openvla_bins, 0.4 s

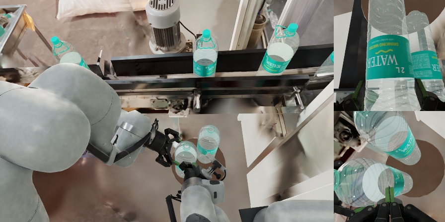R 103 215 846, 9 -20 98, 75 65 6, 0. L 60 180 901, 76 48 44, 27 -85 46, 86. Camera 860, -8 -49 -87

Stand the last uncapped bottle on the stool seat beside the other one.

123 149 127 119 126 129 0 107 124 137 129 114 129 146
